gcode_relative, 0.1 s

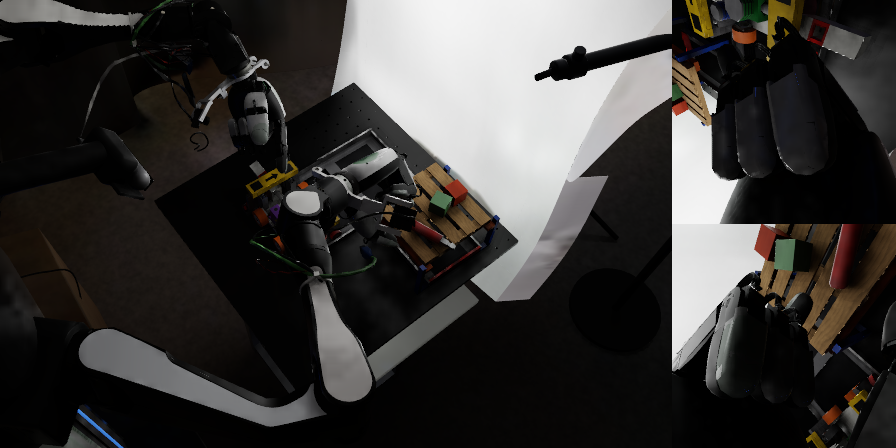R 491 -160 151, 18 -23 -96, -91 -41 -7, 58, tips 35 112 72, 37 30 79, 23 74 6, 39 72 -7, 54 70 -20. L 404 80 168, -3 -100 4, 29 -4 -95, 87, tips 30 -130 77, 33 -17 81, 19 -74 13, 34 -73 0, 48 -73 -14. Camera 27 -540 1142, 33 39 -86, 76 -65 0

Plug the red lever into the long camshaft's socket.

T1 G91 G1 X2.9 Y-3.4 Z0.8 A-1.6 B0.7 C-2.6 S64.9
T2 G91 G1 X0.0 Y0.0 Z0.0 A0.0 B0.0 C0.0 S91.9
